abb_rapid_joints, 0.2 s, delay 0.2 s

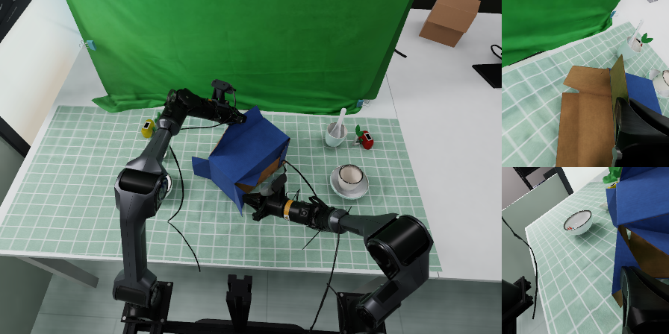R joints 37 101 -38 -44 -41 48, 273 39 112, 35 86 -38, 78 -49 -39, 0. L joints -9 122 -113 -49 59 40, 512 74 192, 34 -70 -63, -63 -67 40, 3. Camera -121 29 938, 52 1 -85, 6 -100 3
T_ROB_R: MoveAbsJ [37.4,100.5,-38.2,-44.4,-41.1,47.6], vmax, fine, tool0;
T_ROB_R: g_MoveTo 0.0;
T_ROB_L: MoveAbsJ [-8.7,122.3,-112.6,-49.3,58.6,40.4], vmax, fine, tool0;
T_ROB_L: g_MoveTo 2.8;

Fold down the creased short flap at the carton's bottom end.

T_ROB_R: MoveAbsJ [55.7,102.0,-28.0,0.7,-43.5,9.4], vmax, fine, tool0;
T_ROB_L: g_MoveTo 0.0;
